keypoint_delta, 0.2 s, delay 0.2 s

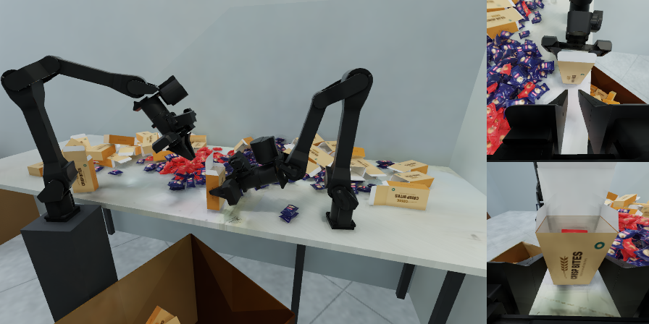R -78 333 672, -91 35 23, 25 0 97, 66. L -156 241 692, 58 81 -9, -15 -1 -99, 16. Camera 405, 0 35 94, 100 0 0

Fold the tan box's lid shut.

R500509501501497504499498495 L500500500499500496501500504
